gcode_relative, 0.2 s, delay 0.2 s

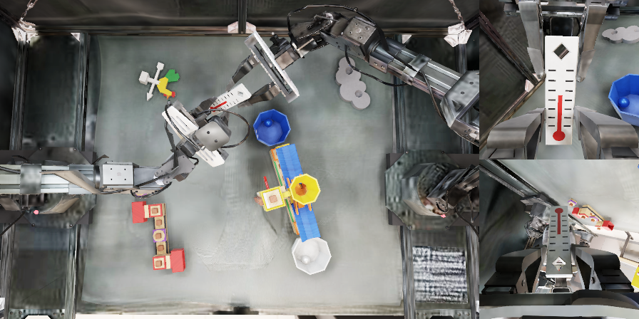R 189 14 209, -47 78 -41, -69 -62 -39, 32. L 172 51 183, 73 -49 -47, -67 -64 -38, 29. Camera -8 10 864, 10 -1 -100, 1 -100 1

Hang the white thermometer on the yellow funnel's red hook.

T1 G91 G1 X0.0 Y0.0 Z0.0 A0.0 B0.0 C0.0 S18.4
T2 G91 G1 X0.0 Y0.0 Z0.0 A0.0 B0.0 C0.0 S17.6
